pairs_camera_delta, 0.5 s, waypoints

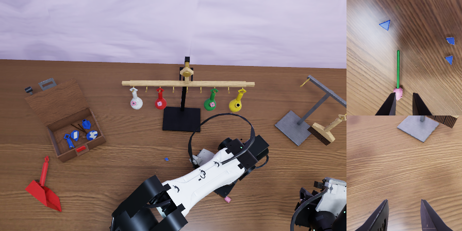R 350 203 655, 16 -37 91, 97 21 -8, 29. L 144 206 772, 1 47 89, 62 -70 36, 18. Camera 849, 2 -47 -88

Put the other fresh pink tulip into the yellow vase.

R: position x=-3 y=+2 z=+1 rotation rx=-0.3 ry=-0.6 rz=-0.5 grip=+1 | L: position x=-6 y=+7 z=+0 rotation rx=-1.5 ry=-1.4 rz=+0.7 grip=-1
